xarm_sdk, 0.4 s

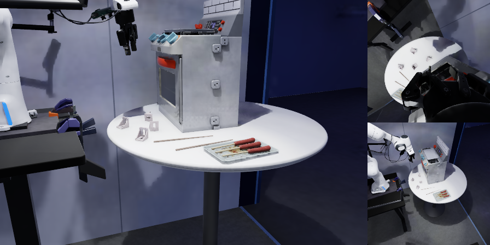R 462 108 300, 17 13 -98, 62 75 21, 62. Camera 134 -1094 367, 41 86 -29, 90 -43 0
arm.set_servo_cartesian([461.8, 108.0, 300.3, 168.0, 2.8, 139.8])
arm.set_gripper_position(605)

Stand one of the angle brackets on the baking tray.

arm.set_servo_cartesian([465.2, 69.2, 254.5, 168.2, 1.9, 124.9])
arm.set_gripper_position(609)
